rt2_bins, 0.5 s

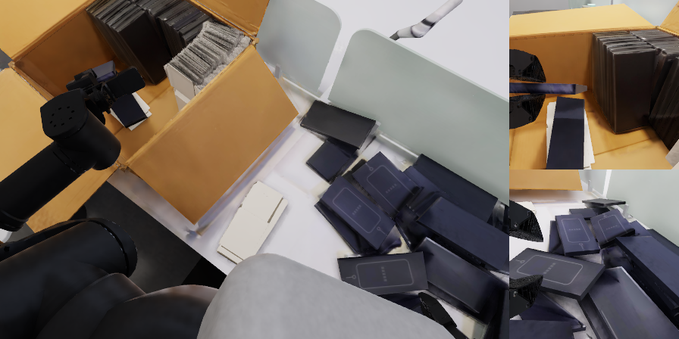R 317 -289 135, 49 59 -64, -22 -63 -75, 44. L 282 701 216, 40 68 -61, -22 -58 -79, 13. Camera 132 63 900, 27 20 -94, 59 -81 0

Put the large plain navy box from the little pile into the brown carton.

0 135 128 86 119 126 116 131 147 146 77 135 135 144 233
